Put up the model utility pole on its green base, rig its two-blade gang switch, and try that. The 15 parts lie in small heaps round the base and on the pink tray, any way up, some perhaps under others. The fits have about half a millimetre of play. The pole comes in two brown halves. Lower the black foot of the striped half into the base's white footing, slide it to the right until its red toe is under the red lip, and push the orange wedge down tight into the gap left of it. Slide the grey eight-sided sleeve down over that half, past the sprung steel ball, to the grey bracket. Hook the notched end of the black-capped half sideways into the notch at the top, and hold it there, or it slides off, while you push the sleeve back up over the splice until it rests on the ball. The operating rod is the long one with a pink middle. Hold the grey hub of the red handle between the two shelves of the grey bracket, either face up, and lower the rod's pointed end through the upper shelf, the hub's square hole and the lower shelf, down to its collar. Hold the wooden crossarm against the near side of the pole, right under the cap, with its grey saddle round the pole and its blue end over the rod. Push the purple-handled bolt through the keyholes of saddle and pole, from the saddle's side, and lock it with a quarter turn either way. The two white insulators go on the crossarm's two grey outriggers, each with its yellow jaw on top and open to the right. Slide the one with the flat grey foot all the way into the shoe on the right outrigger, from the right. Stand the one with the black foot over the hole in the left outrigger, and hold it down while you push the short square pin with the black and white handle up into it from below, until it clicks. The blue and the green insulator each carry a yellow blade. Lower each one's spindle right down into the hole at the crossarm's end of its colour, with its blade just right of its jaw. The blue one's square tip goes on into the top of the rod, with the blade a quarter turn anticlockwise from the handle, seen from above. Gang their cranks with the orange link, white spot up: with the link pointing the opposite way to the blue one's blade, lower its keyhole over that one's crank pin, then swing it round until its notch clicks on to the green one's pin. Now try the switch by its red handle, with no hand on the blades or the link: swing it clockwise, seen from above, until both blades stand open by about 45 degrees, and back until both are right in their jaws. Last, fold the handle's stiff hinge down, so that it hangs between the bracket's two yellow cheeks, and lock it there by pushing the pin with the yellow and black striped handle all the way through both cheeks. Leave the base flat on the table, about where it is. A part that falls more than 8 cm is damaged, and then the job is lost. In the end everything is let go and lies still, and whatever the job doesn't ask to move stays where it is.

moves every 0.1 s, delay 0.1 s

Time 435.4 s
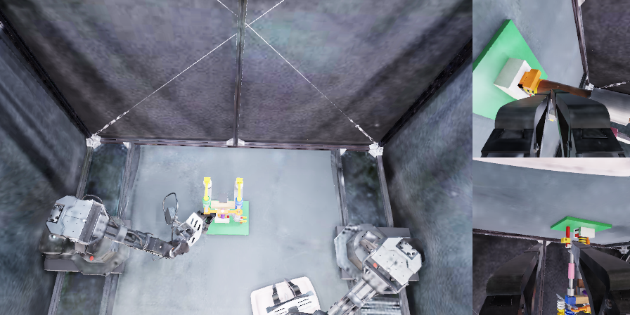C565 R546792270485572567404506472030 L490792333557548566470587462000

R527527438478514500500
R522527448482512499500
R512525471488507500500
R504523490494503500500
R500515498
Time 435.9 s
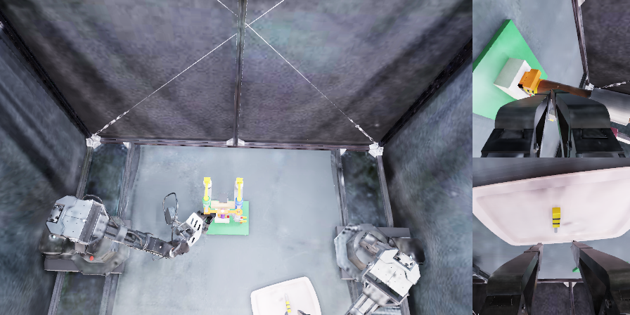C565 R555803253494586551401501487030 L490792333557548566470587462000

R500508500
R500503500
R500502500
R500502500
R500502500
hold
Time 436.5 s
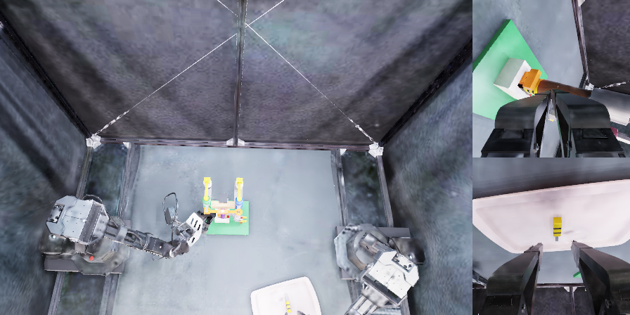C565 R555805253494586550401501487030 L490792333557548566470587462000

hold
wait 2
R498507505499500501500
R497514509
R496517511
R496517512
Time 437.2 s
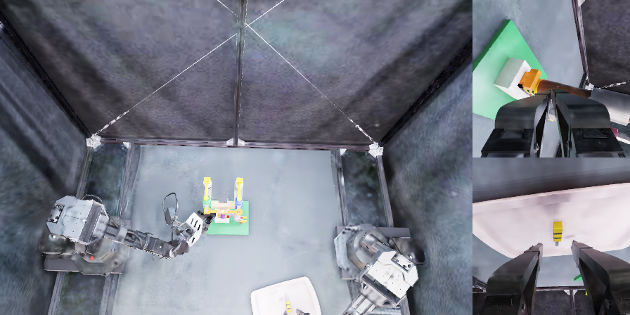C565 R554809256494587549401500487030 L490792333557548566470587462000

R497516510
R497514508
R498509505
R499504502
hold
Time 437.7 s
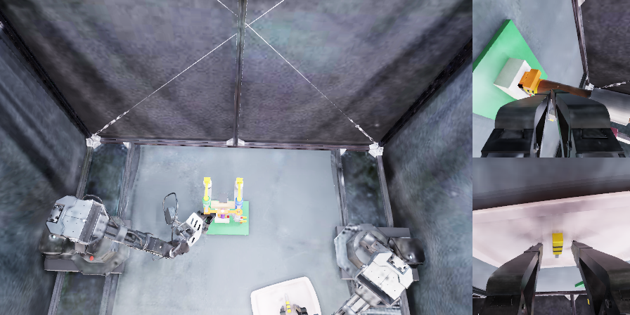C565 R553814258494587549401500487030 L490792333557548566470587462000

hold
R500500500500499501470
R500500500500499501470
R500499500500500500483
R500499500500500500491
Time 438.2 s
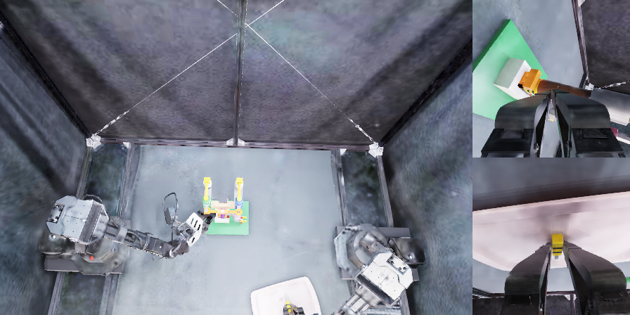C565 R553814259493587549401500487010 L490792333557548566470587462000

R500499499499499500491
R500499499499499500491
R500488499
R500479499499501500491
R500471499
R499468498
R498477497
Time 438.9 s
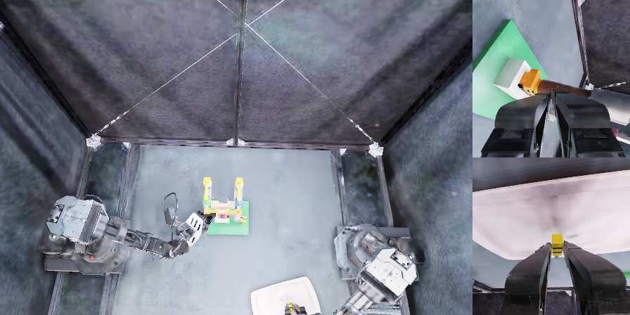C565 R554807259495586550401501487010 L490792333557548566470587462000

R497487497
R497494497
R496495496
R496495496
R497495496
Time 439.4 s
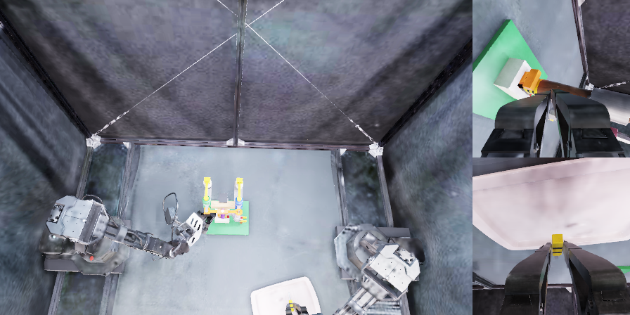C565 R554805259494587550401501487010 L490792333557548566470587462000

R497496497
R499498499
hold
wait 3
R488500507
R476499514500502500491
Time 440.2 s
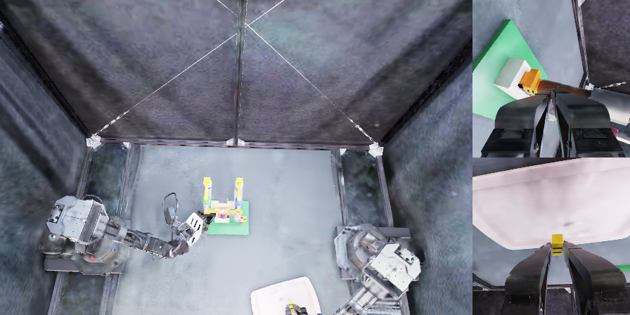C565 R552804259494587548401500487010 L490792333557548566470587462000

R459498528500505500491
R448500539500506500491
R445501550501506500491
R446501557501506500491
R452501563501506500491
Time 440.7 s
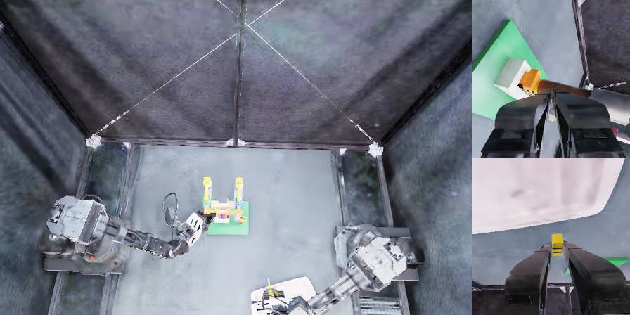C565 R532802276497588548400499494010 L490792333557548566470587462000

R457502567501506500491
R466502569502505500491
R472502569502504500491
R481503561
R488503553
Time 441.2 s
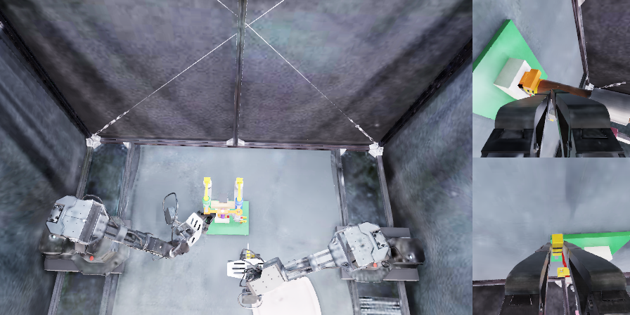C565 R518800305499587549400499501010 L490792333557548566470587462000

R494504539
R498504529
R500504516
R503504506
R503504501
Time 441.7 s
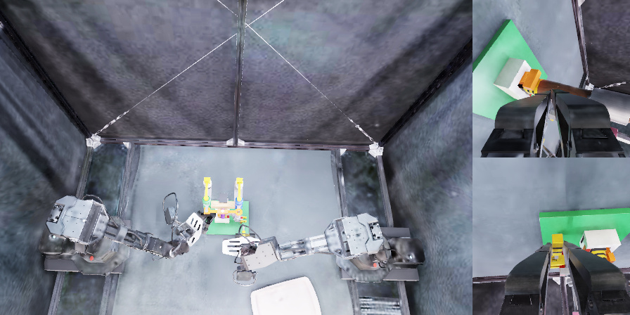C565 R515801317499587549400498502010 L490792333557548566470587462000

R503504501
R503503500
R503503500
R502503500
R502502500
hold
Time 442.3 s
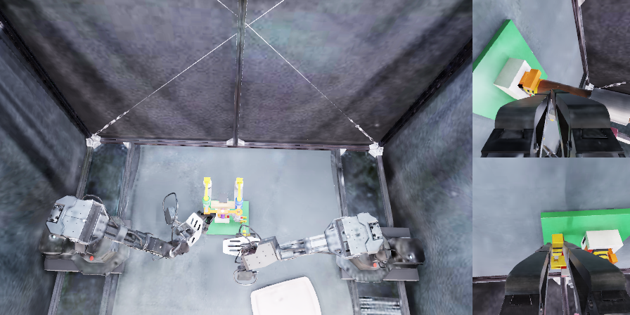C565 R516801317500587549400499501010 L490792333557548566470587462000

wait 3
R500500503500501499491
R500501506
R500500507
R499500508
R499500509
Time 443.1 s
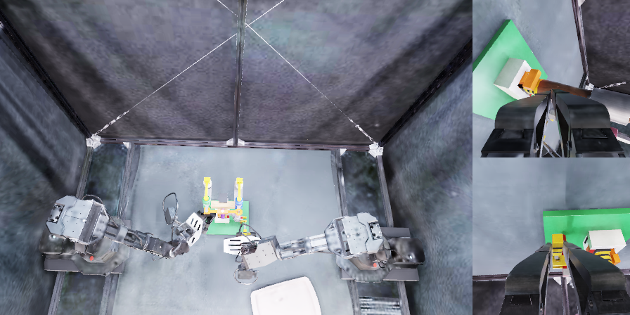C565 R517801318501587549400500501010 L490792333557548566470587462000

R499500506
R499500505
R499500504
R499500504
R499500504
R499500504
R499500504
R499500503
R500500504
R500500502
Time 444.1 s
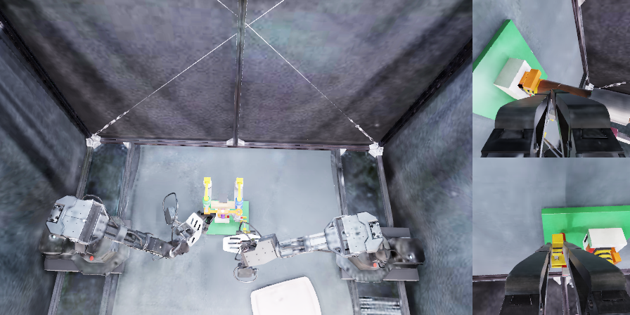C565 R516801319500587549400500501010 L490792333557548566470587462000

hold
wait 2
R500501504
R501501506
R501501506
R501500504
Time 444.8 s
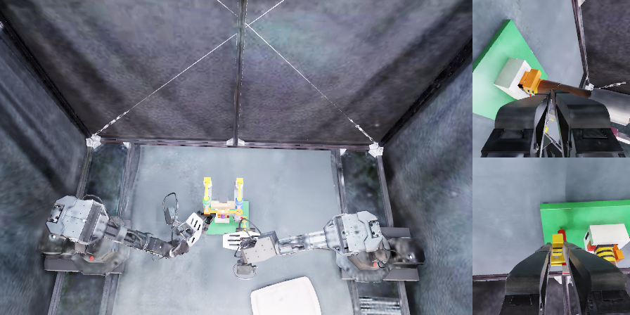C565 R516801323501587549400500503010 L490792333557548566470587462000

R501501501
R501501498
R501501497
R502501496
R501501495
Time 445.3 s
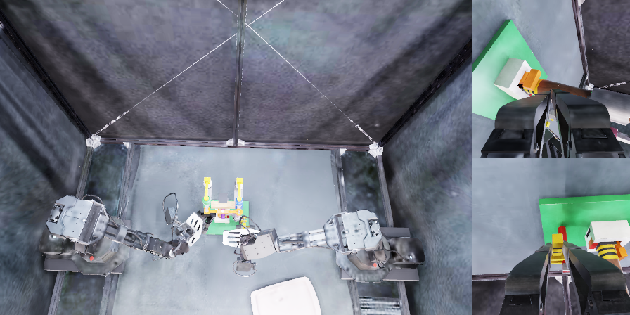C565 R516801324501587549400500503010 L490792333557548566470587462000

R501501495
R501501495
R501501495
R501501497
R501500496
R501500497
R500500497
R500500497
R500500497
R500500497
R500500498
R500499498
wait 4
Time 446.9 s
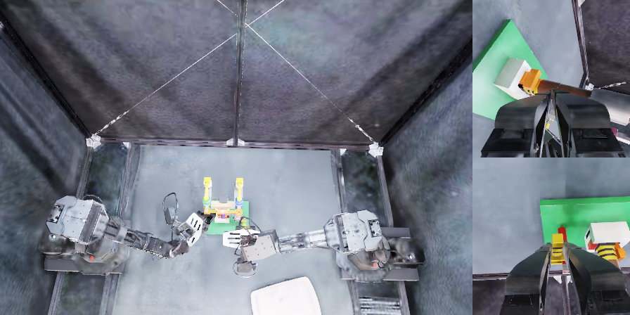C565 R516801323501587549400500502010 L490792333557548566470587462000

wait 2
R500501502
R501501504
R501501506
R501501507
R501501508
R501501507
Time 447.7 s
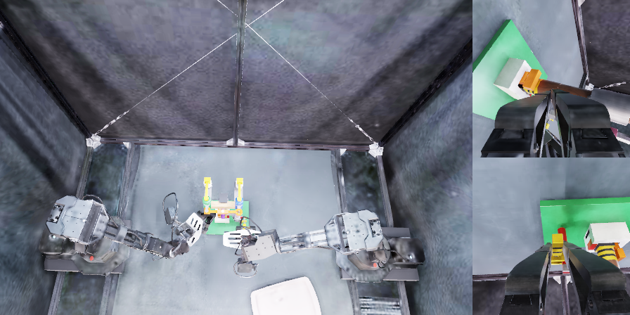C565 R516801323500587549400499501010 L490792333557548566470587462000

R501501506
R501501506
R501501506
R501501506
R500501506
R500501506
R500501506
R500501504
R500501502
R501501501
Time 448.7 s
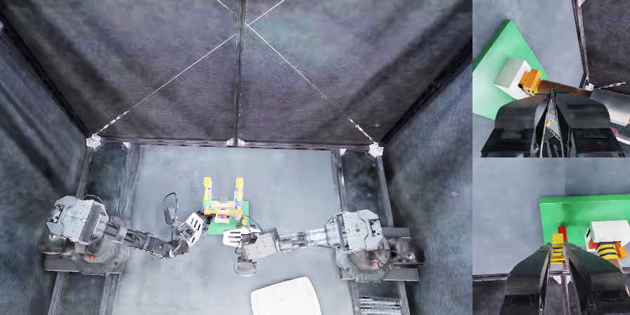C565 R516801324500587549400499501010 L490792333557548566470587462000

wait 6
R501501502
R501501504
R500500504
R500500504
R500500503
R501501503
R501501503
R500500502
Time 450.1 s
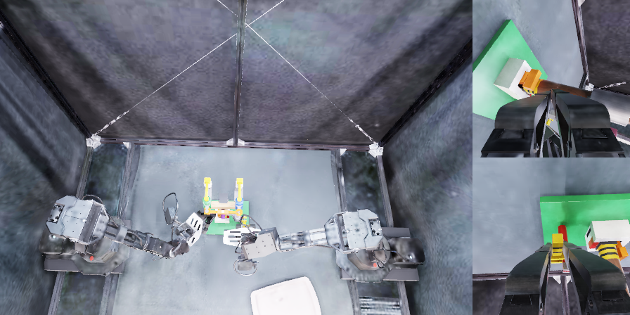C565 R516801325500587549400500501010 L490792333557548566470587462000

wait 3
R500500501500501500514
R500500501500501500511
R501500501500500500508
R497497494
R496497493
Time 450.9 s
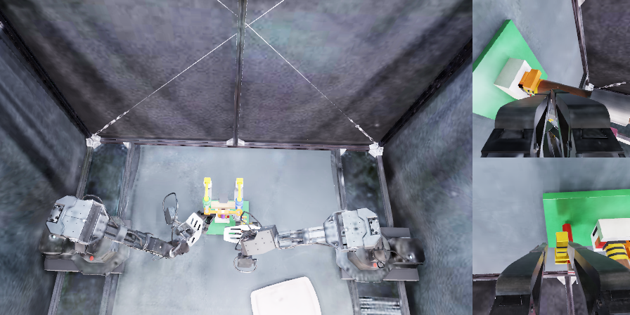C565 R518802326503587549400501503020 L490792333557548566470587462000

R497498494
R497493490
R498488487
R498479484
R497471480
R497470481
R496472482
R495480489
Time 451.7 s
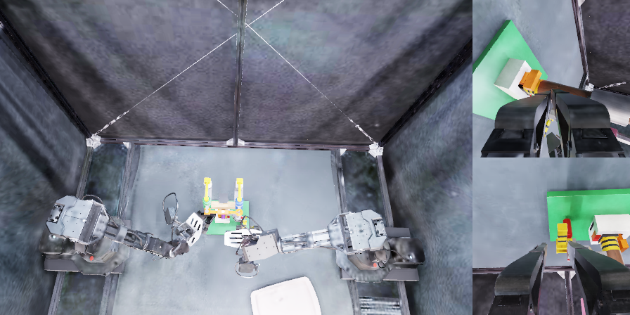C565 R518795321504587549400502503021 L490792333557548566470587462000

R494487493
R494490495
R494491495
R494491495
R494492495
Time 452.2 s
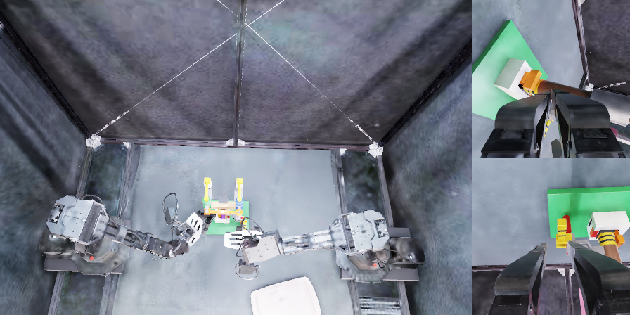C565 R518794321503587549400502503021 L490792333557548566470587462000

R495494496
R497496498
R499498499
hold
hold
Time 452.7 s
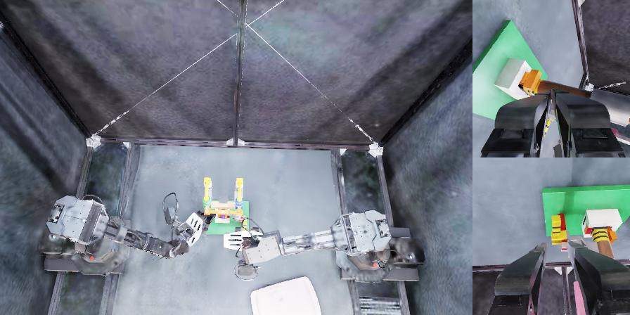C565 R517792320501587549400500502021 L490792333557548566470587462000

hold
hold
hold
hold
hold
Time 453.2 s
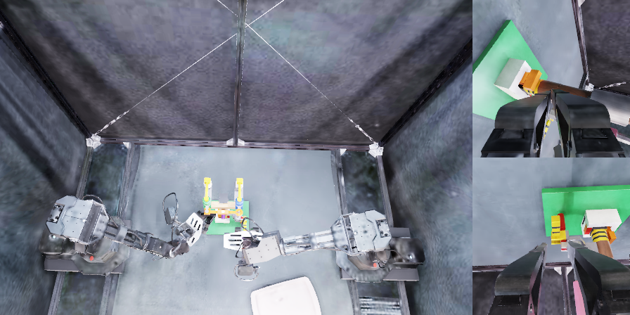C565 R517792320501587549400500502021 L490792333557548566470587462000

hold
hold
hold
hold
hold
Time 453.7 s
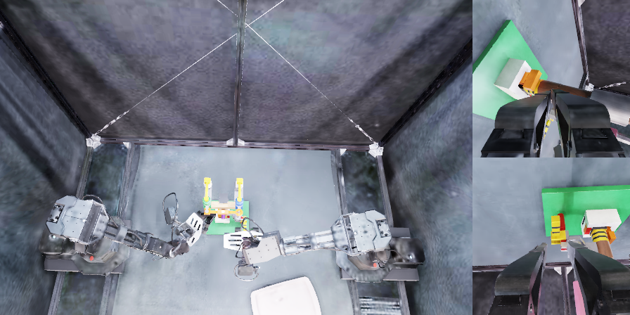C565 R517792320501587549400500502021 L490792333557548566470587462000

hold
hold
hold
hold
hold
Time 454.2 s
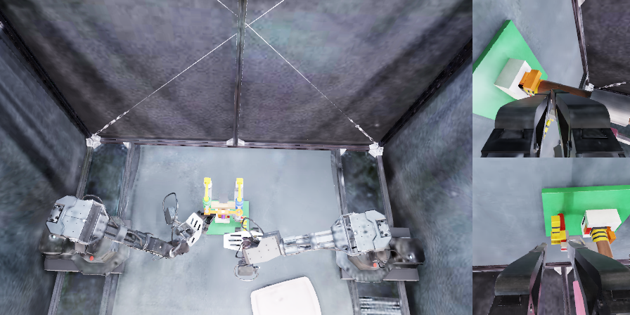C565 R517792320501587549400500502021 L490792333557548566470587462000

done
